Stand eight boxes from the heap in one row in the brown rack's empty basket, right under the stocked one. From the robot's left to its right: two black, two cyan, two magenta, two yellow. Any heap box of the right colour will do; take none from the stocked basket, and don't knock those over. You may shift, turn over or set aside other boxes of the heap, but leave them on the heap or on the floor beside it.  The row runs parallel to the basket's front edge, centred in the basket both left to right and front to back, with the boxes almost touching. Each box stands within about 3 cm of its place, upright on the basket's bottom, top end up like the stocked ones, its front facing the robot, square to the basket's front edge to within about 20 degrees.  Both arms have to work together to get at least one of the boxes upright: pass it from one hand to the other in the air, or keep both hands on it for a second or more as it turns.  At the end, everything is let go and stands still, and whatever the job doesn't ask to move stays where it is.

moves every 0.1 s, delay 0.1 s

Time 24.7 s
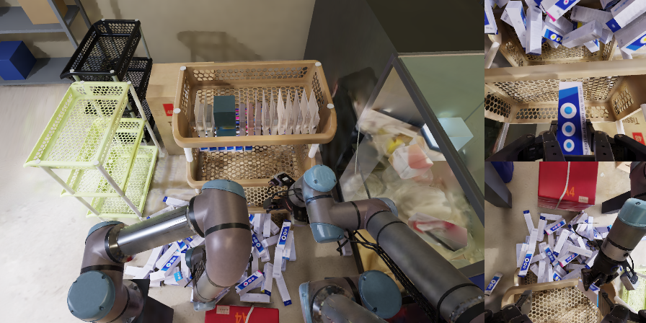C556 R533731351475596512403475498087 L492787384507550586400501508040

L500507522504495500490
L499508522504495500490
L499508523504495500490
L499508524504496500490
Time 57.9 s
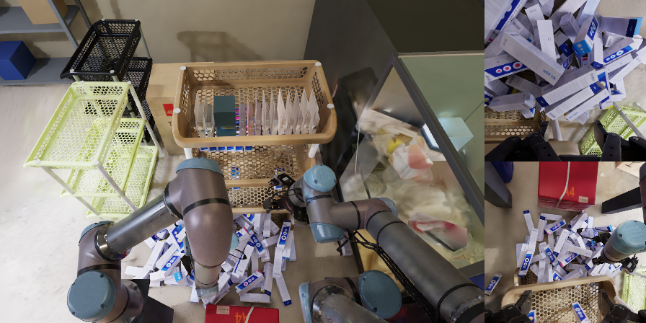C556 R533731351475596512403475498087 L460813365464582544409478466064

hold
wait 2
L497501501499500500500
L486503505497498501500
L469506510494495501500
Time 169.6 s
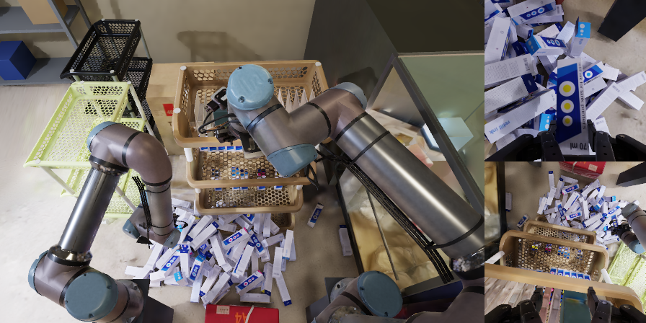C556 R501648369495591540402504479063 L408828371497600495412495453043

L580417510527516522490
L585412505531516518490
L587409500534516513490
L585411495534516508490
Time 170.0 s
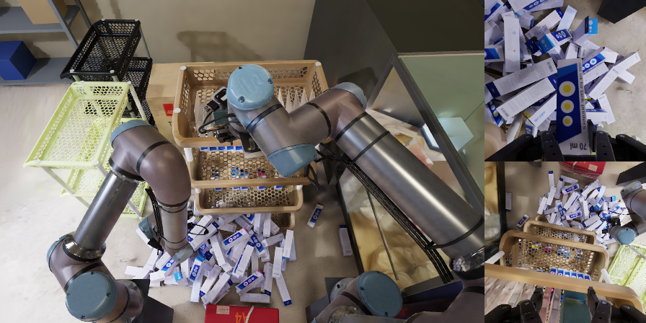C556 R501648369495591540402504479063 L426809373479596517408487463043

L580416490533516503490
L571424488530514500490
L559437487525512498490
L544453489518509497490
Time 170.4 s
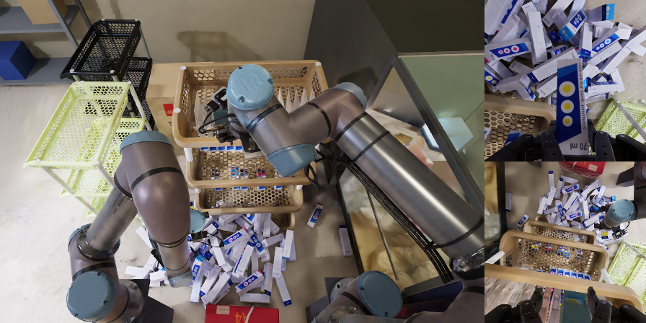C556 R501648369495591540402504479063 L445788371479587545404492472043

L528470492512506497490
L516482495506504498490
L508491497503502499490
L504496499
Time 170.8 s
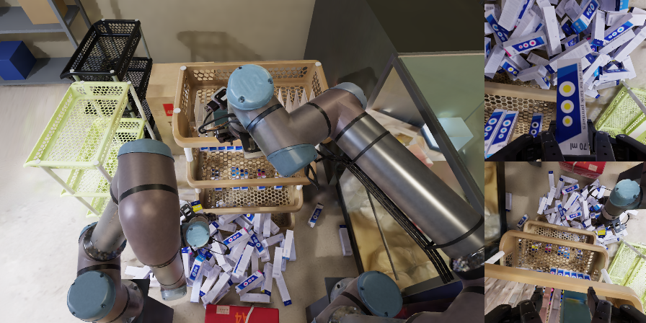C556 R501648369495591540402504479063 L454779368485581556403497478043

L502498499
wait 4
L506500503501501500490
L524501512503504499490
L549502525507508498490
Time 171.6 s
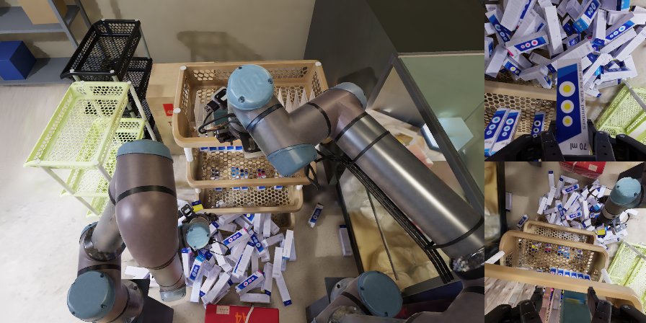C556 R501648369495591540402504479063 L455779368485581557402498478043

L579503539511513497490
L606503552516517497490
L626503562521520497490
L602502550517516498490
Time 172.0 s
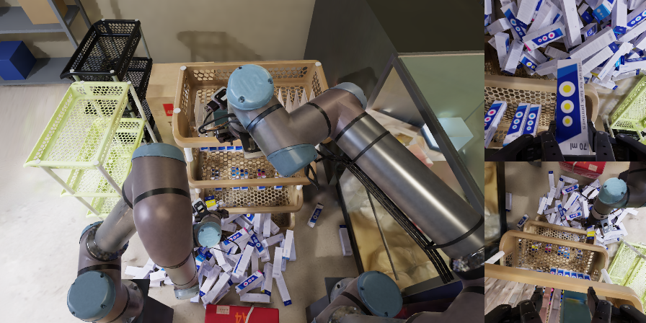C556 R501648369495591540402504479063 L472779376493576564401501488043

L608502554520516498490
L610502556523515499490
L616503559527515500490
L591502546522511500490
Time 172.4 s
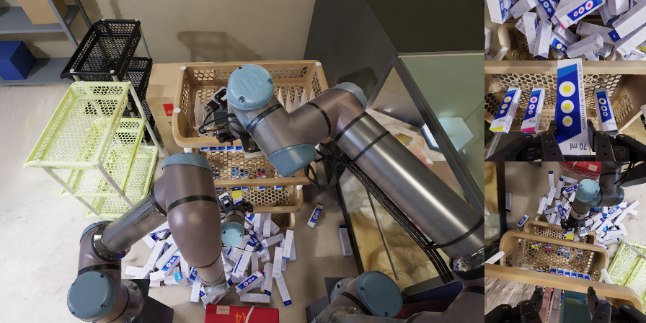C556 R501648369495591540402504479063 L499779388505564577400505503043

L585504544524509501490
L575505541524507502490
L569508539525505503490
L559510535525503503490
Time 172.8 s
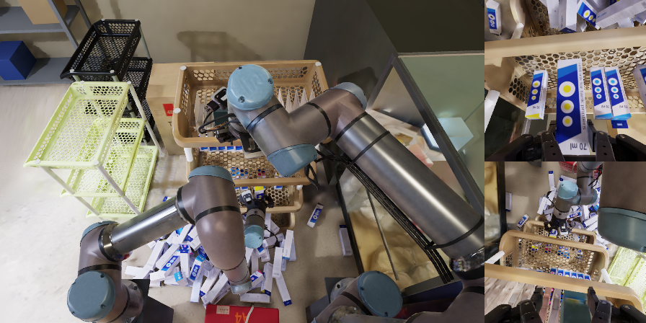C556 R501648369495591540402504479063 L522780399512547587401503512043

L546512528522501503490
L532512521518499503490
L520510514513498502490
L511508509509499501490
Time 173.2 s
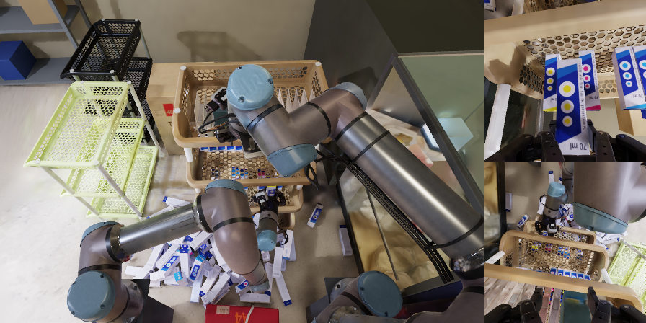C556 R501648369495591540402504479063 L535782406513530594401499514043

L505505505505499501490
L502503503
L501502501
hold
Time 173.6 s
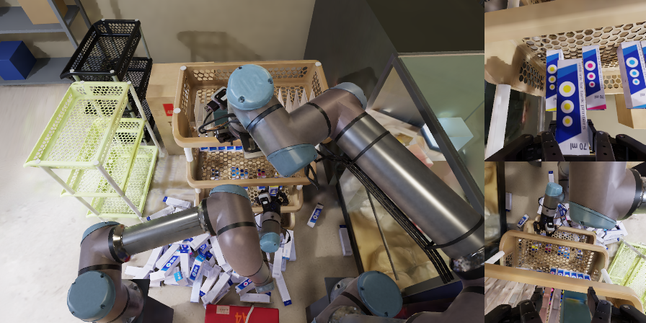C556 R501648369495591540402504479063 L537783408512525596401497513043

hold
hold
L499502500
L499502500
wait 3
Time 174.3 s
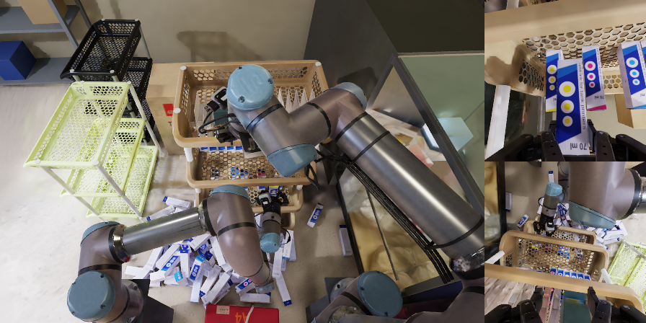C556 R501648369495591540402504479063 L537784408512525596401497513043

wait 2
L500505504
L500510507498500499490
L500515510
L500519512497500499490
L500521512496500500490
L500521513496500500490
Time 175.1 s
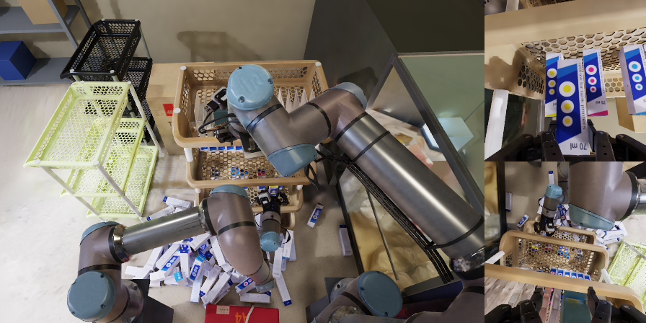C556 R501648369495591540402504479063 L537787409512526596401498513043

L499522513496500500490
L499519512496500500490
L499519512496500500490
L499519512496500500490
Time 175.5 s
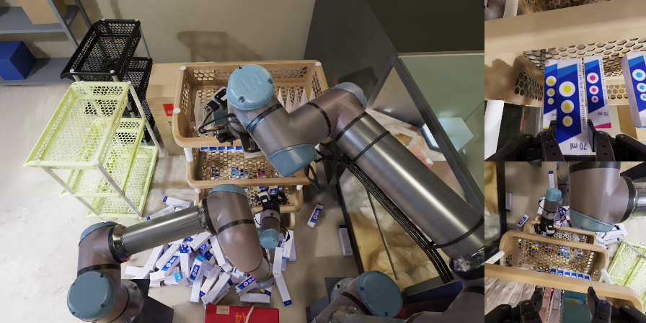C556 R501648369495591540402504479063 L537792412512529595401498514043

L500520513496500500490
L500517511497500500490
L499514514496500500490
L499511517495500500490
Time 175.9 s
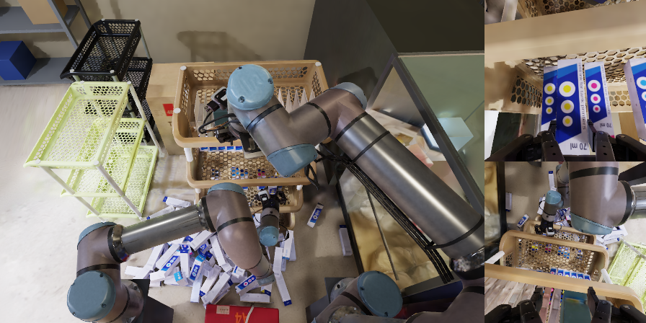C556 R501648369495591540402504479063 L537796415513532594401499514043

L499509517495500500490
L499507519494500499490
L499505521493500499490
L500503520494500499490
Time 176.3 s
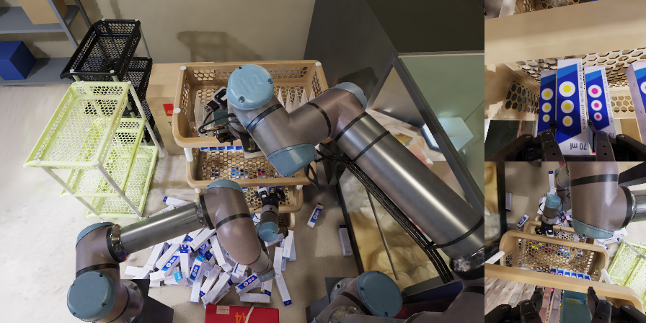C556 R501648369495591540402504479063 L537799419512536593401499514043

L500503516495500499490
L500503511497500499490
L500503507498500500514
L500501504499500500512
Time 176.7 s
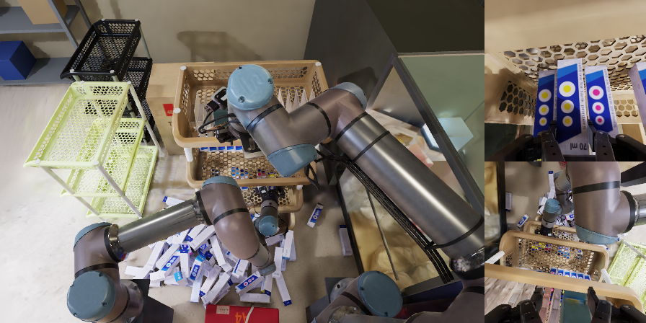C556 R501648369495591540402504479063 L537800423513540591401500514043

L500501502499500500512
L500500501500499500512
L500500501500499500509
hold
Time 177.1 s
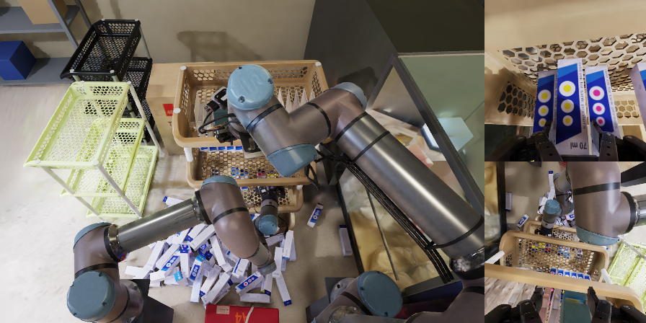C556 R501648369495591540402504479063 L537801423513540591401500514055

L500505498497498500500
L501511494493497500500
L501516491490496500500
L502518489488496500500
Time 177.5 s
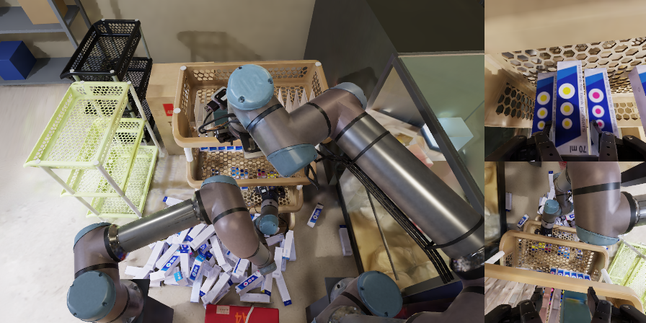C556 R501648369495591540402504479063 L537802423511542590401500512055

L501516490489496500500
L501517490489496500500
L501517489488496500500
L501519489488495499500
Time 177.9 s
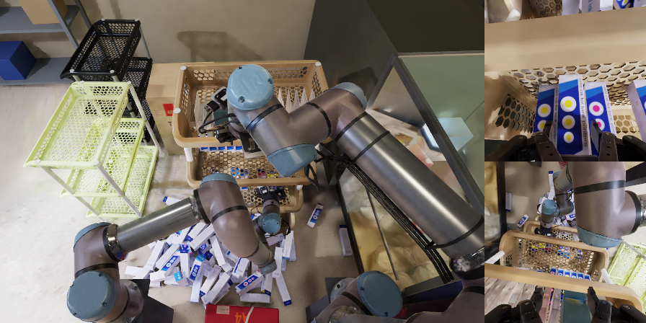C556 R501648369495591540402504479063 L537807421508550586400501509055

L501520488487495499500
L500517490489495500500
L500517490488495500500
L500518490488495500500
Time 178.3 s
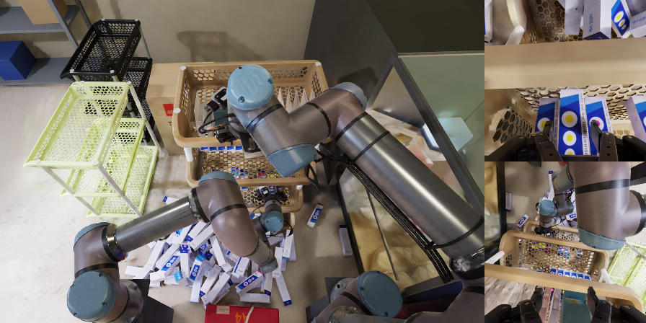C556 R501648369495591540402504479063 L537811418505559581400502505055

L500519489487495500500
L500520488487495500500
L500516490489496500500
L501513493491496500460
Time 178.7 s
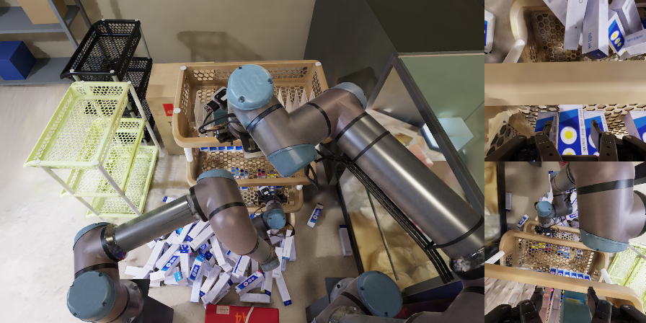C556 R501648369495591540402504479063 L537816415501567574400501501055

L501510495493497499460
L501508497496498499460
L501507498
L500505502499499500470
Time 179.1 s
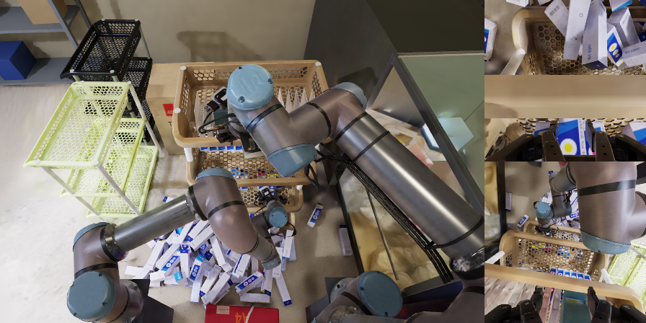C556 R501648369495591540402504479063 L537819414500571570400501498034

L499506506500500500485
L498505510
L498504514501500500500
L499502517502500500500
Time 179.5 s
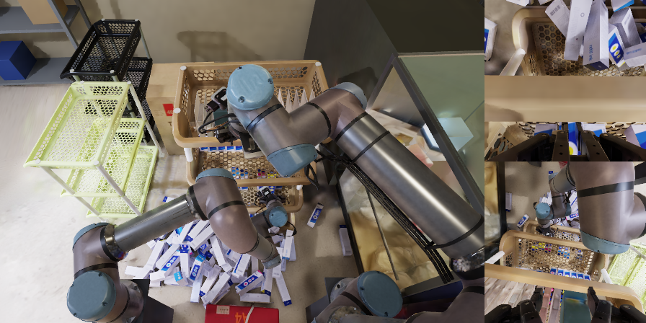C556 R501648369495591540402504479063 L537821415500572570400501498012

L499502519
L498501520503499500500
L498501520
L498501520503500500500
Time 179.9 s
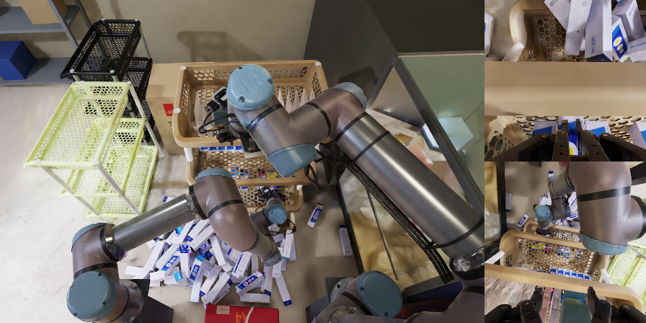C556 R501648369495591540402504479063 L537821419500570571400502498012

L498501520
L498501517
L498501514
L498498508502500501500
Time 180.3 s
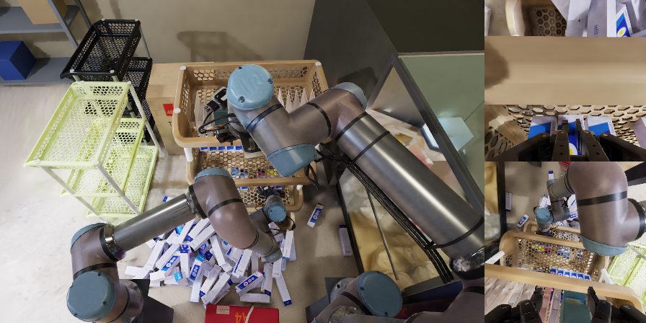C556 R501648369495591540402504479063 L537821423500569572400502498012

L499496502
L499492495503499501540
L500489490503499500540
L501488488503500500540
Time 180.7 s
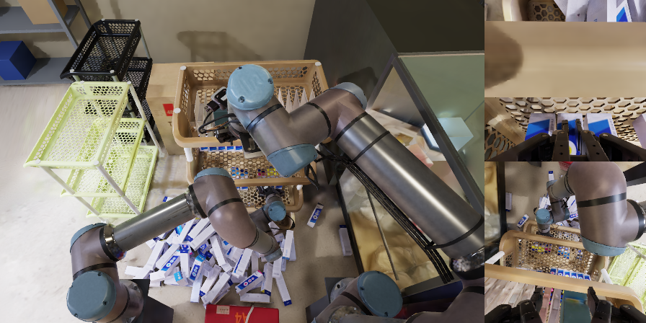C556 R501648369495591540402504479063 L537821424499568574400501498012

L502483489504500500540
L501480490505500500536
L501478491505500500522
L501476491506500500509
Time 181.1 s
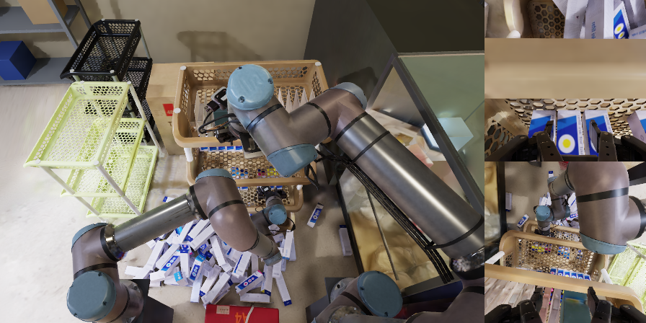C556 R501648369495591540402504479063 L537818422499565576400501498052

L501475491506500500509
L501478492506500500500
L501483494504500500500
L501489497
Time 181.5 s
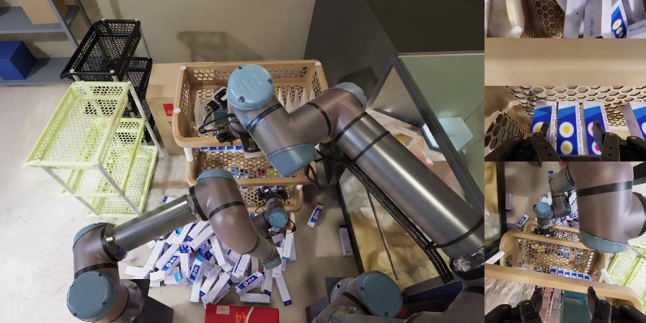C556 R501648369495591540402504479063 L537812419499562579400501498061

L501493498
L501495499
L501497500
L501497500
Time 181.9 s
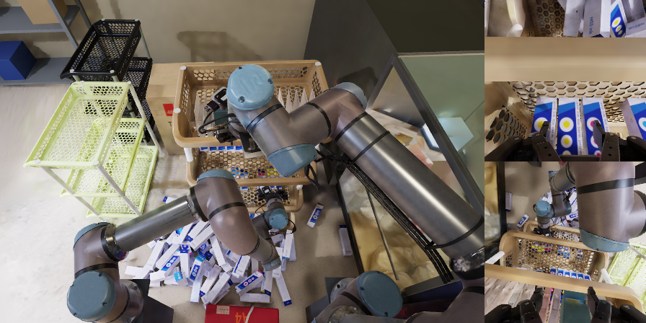C556 R501648369495591540402504479063 L537811419499560580400501498061

L500498500
L500498500
L500498500
L501498500
L501498500
L501498500
L501498500
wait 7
R515501485497499501500
R544506452490496503500
R568513417484494505500
R572517407483493506500
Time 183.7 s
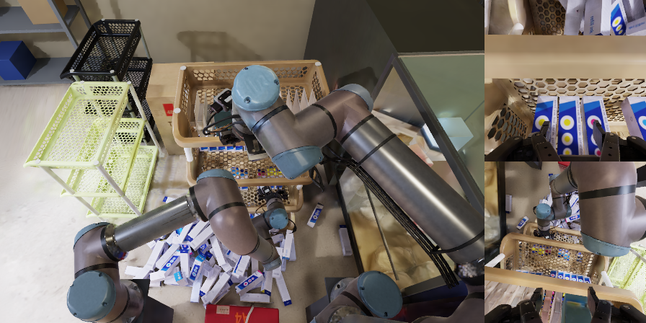C556 R504648365494593537403503478063 L537810419499560580400501498061

R555515424486494505500
R535512448491496503500
R518508471495498502500
R509505485
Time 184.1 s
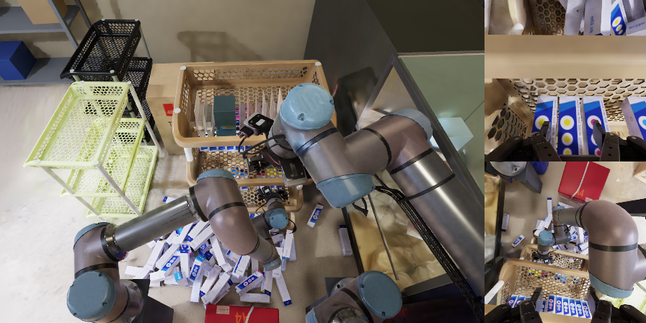C556 R518651346488596526404496473063 L537810419499560580400501498061

R504503493
R502501497
R501501498
hold
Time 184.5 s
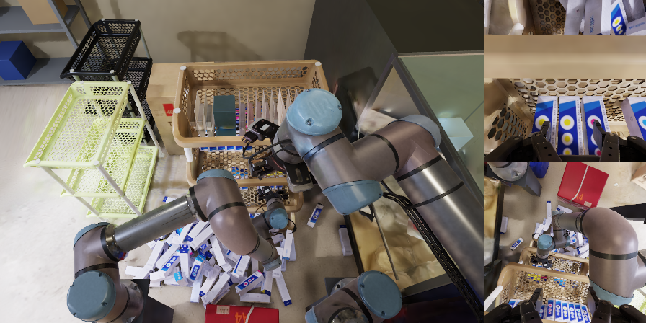C556 R520652344488596525404495473063 L537810419499560580400501498061

hold
L503500492499500500500
L511497470496501502500
L519493437493502504500
L524486403490502507500
L520481375489503510500
L513483395491502508500
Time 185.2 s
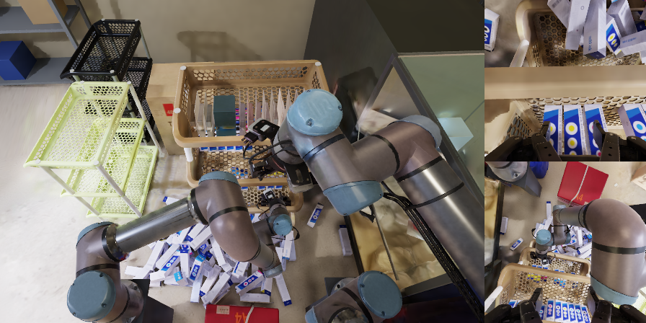C556 R520652343488596524404495473063 L540809406498564577400498499061

L501480388492501510500
L489477390493501511500
L481476394495500511500
L479478413496500509500
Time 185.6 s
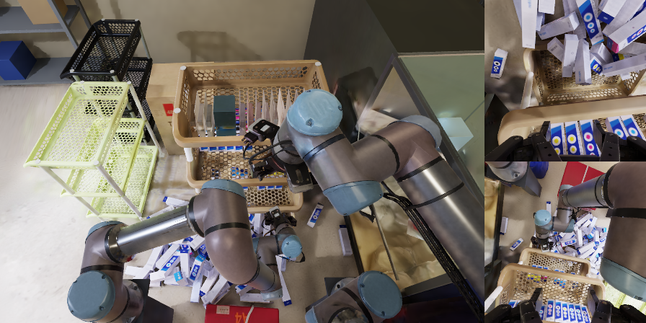C556 R520652343488596524404495473063 L541805379493569572401489501061

L483484440498500507500
L489489464499500504500
L494494481
L497496491
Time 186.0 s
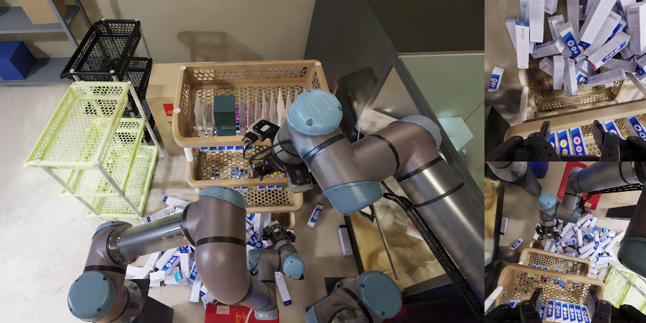C556 R520652343488596524404495473063 L536801362489570570401483501061

L499498496
L500498498
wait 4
L501501500499500501500
L502509502498500504500
L503520504497500508500
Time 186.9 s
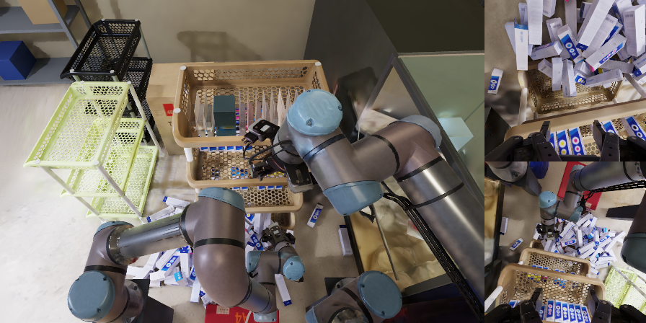C556 R520652343488596524404495473063 L536800360488570570402482502061

L505534508495499513500
L503548511492498519500
L502559514490498523500
L498568516487497527500
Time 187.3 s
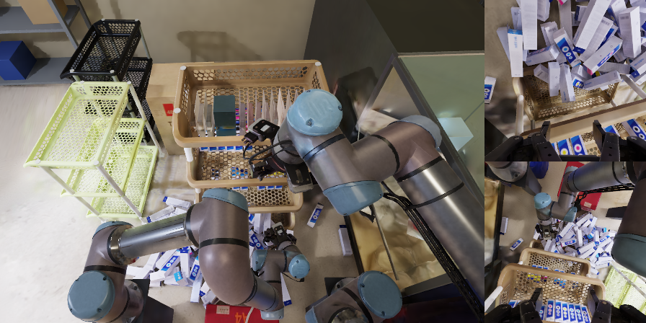C556 R520652343488596524404495473063 L537807362481571568404473502061

L493574517485496531500
L487576517483495533500
L480575517481494535500
L473572516480493535500
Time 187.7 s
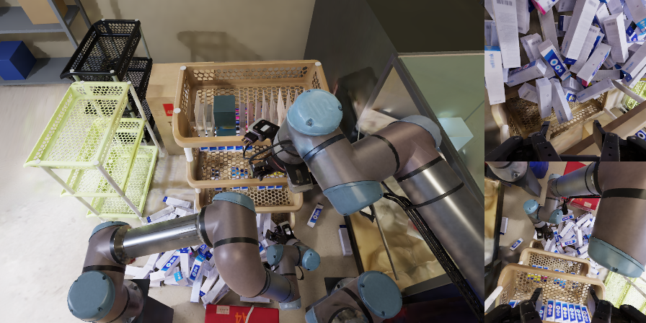C556 R520652343488596524404495473063 L537824365461571559413450503061

L466566514479493535500
L461559512478492533500
L457551509479491531500
L456542507480491529500
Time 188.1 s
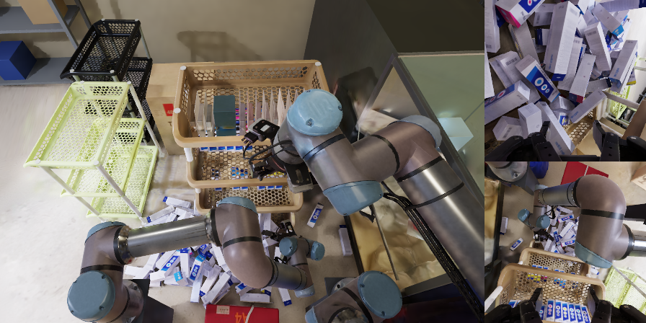C556 R520652343488596524404495473063 L530840369438564545431428509061

L457534504481491526500
L461526502483492522500
L466519501486493518500
L474513500490495513500
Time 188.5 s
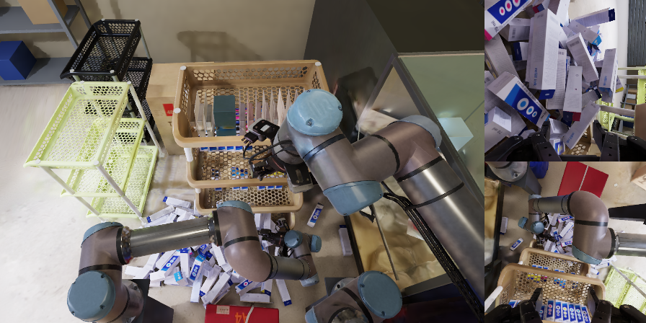C556 R520652343488596524404495473063 L520848371422554531448416516061

L482509500494497508500
L489506500496498505500
L494504501498499503500
L496503501
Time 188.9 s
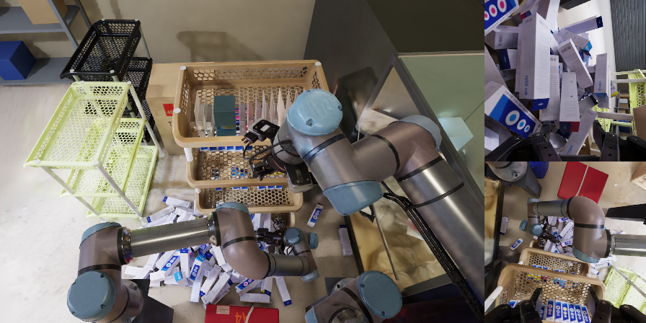C556 R520652343488596524404495473063 L516851371417549525455413520061

L497502501
L498502501
L498502500
L498502500
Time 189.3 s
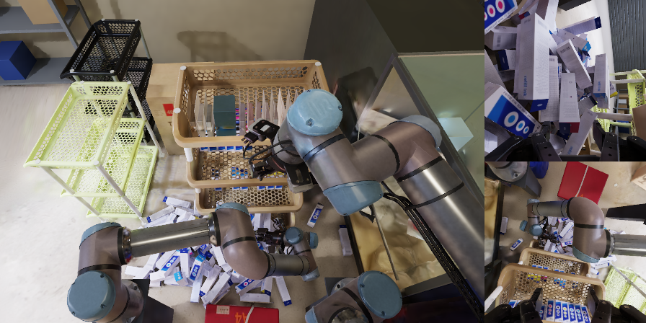C556 R520652343488596524404495473063 L515851371416548525456413520061

L498502500
L498502500
L498502500
L498502500
L498502500
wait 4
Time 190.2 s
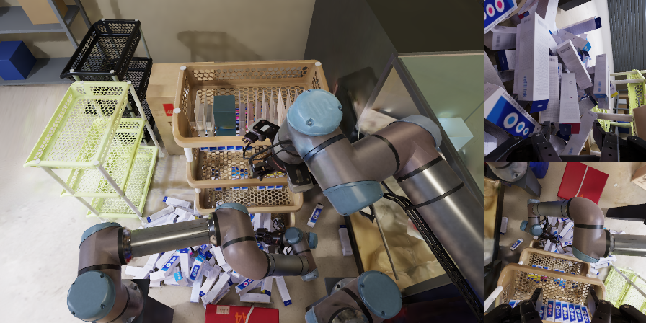C556 R520652343488596524404495473063 L515851371416548524456413521061

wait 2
L496503502
L491506504
L487509506
L484510508
L482511508
L483511508
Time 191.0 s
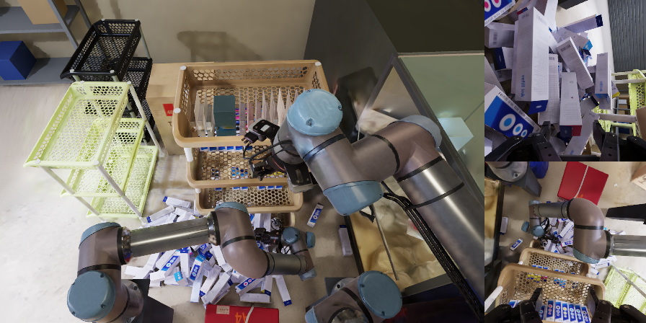C556 R520652343488596524404495473063 L512853372416548524456413521061

L482511507
L482511506
L480511506
L484509505
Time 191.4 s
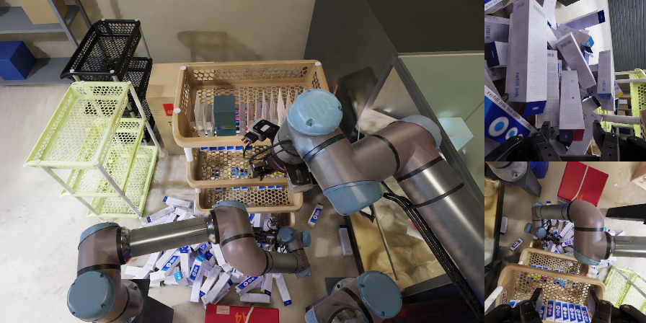C556 R520652343488596524404495473063 L508856374416548524456413521061

L487507504
L489506504
L492504503500499500460
L494503502500499500460
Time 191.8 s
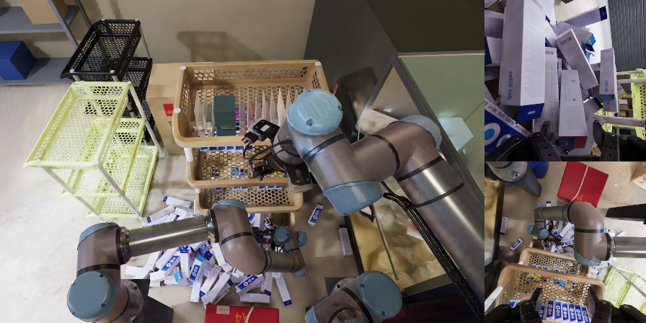C556 R520652343488596524404495473063 L504858375416548524456413521061

L497501501500500500460
L498501501
L499501500500500500460
L499500500500500500462
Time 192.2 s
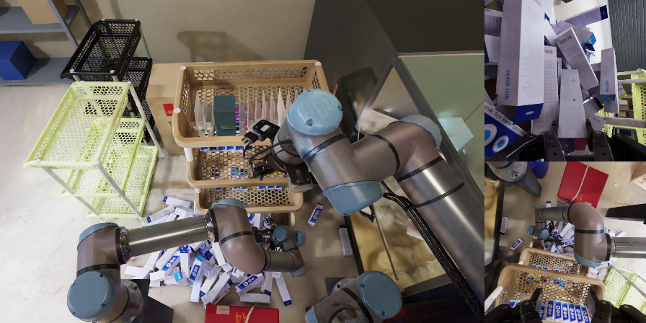C556 R520652343488596524404495473063 L503859375416548524456413520038

L499500500500500500463
L499500500500500500463
L500495496
L501490493
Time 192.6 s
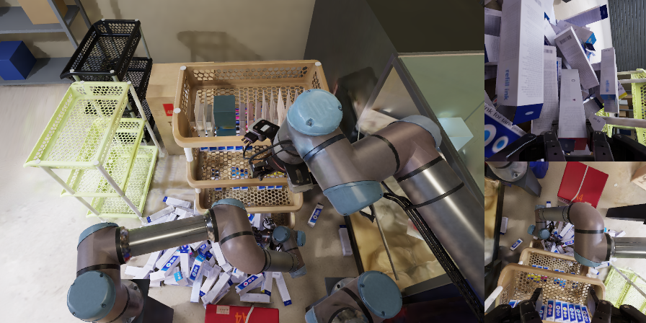C556 R520652343488596524404495473063 L503859375416548524456412520038

L501485490
L503481488
L504480487
L505479488
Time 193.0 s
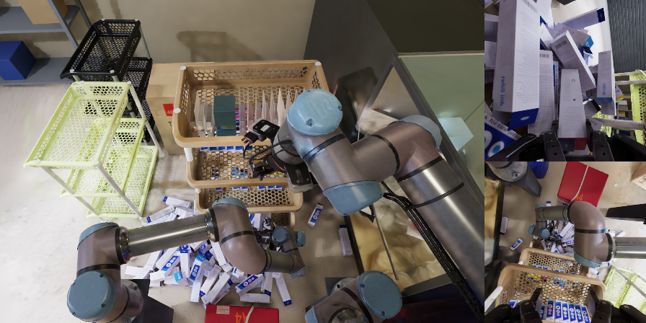C556 R520652343488596524404495473063 L502856373415548524456412521038

L506478488
L507478490
L509477492
L511477493
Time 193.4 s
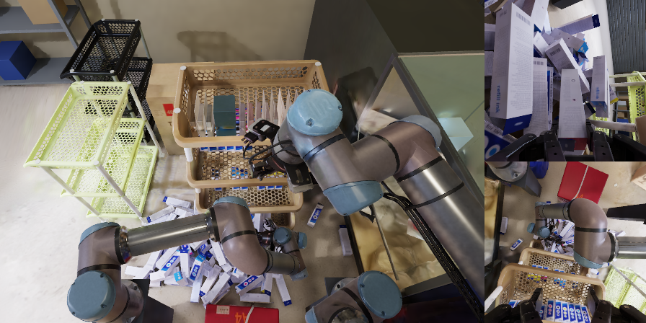C556 R520652343488596524404495473063 L503851370415548524456412521038

L512477494
L512478495
L510483497
L508488498
